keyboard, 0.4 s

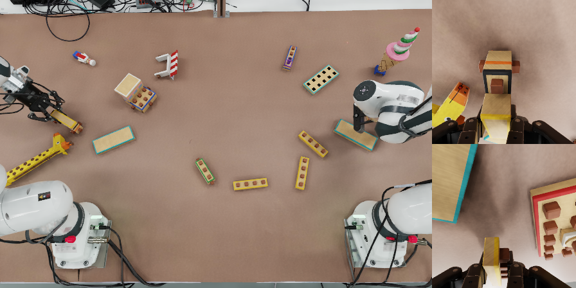R 689 994 443, 69 72 -3, 11 -7 99, 27. L -632 975 482, 43 87 -25, 49 1 87, 32. Camera 1038, -1 94 35, 100 1 0

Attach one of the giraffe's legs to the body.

R> a25 r17 w40 i9 e3 j1 x27 L> x32
